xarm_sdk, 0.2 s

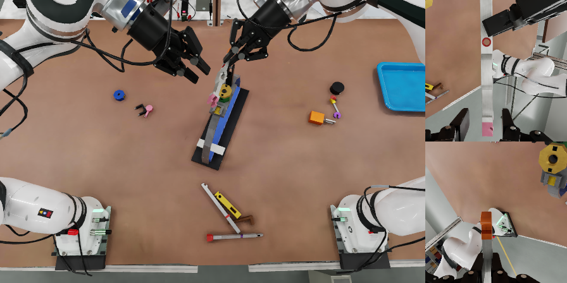R 359 -13 491, -37 70 -62, -34 -72 -61, 11. L 277 64 546, -35 -71 -61, 1 -65 76, 40. Camera -88 36 1046, 36 0 -93, -1 -100 0
right.set_servo_cartesian([359.3, -12.5, 490.8, -135.4, 30.2, 0.8])
right.set_gripper_position(102)
left.set_servo_cartesian([276.6, 63.8, 545.7, 128.8, 13.5, -15.5])
left.set_gripper_position(389)

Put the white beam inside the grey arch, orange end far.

right.set_servo_cartesian([356.8, -14.1, 490.7, -135.5, 30.0, 0.6])
right.set_gripper_position(0)
left.set_servo_cartesian([276.6, 63.8, 545.7, 128.8, 13.5, -15.6])
left.set_gripper_position(393)
